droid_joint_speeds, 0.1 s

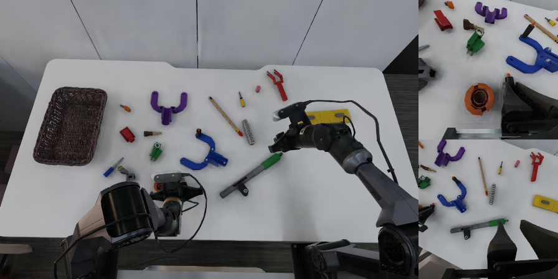R joints 10 83 -51 6 36 -19, 325 -231 174, 38 18 -91, 42 -91 0, 39. L joints -69 120 -30 -69 -45 -6, 235 89 19, 71 -5 -70, 7 -99 14, 17. Camera -9 15 903, 41 -3 -91, -1 -100 3

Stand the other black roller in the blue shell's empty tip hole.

[0.00, 0.00, 0.00, 0.00, 0.00, 0.00, 0.60, 0.04, -0.04, 0.01, 0.03, 0.05, 0.01, 1.00]
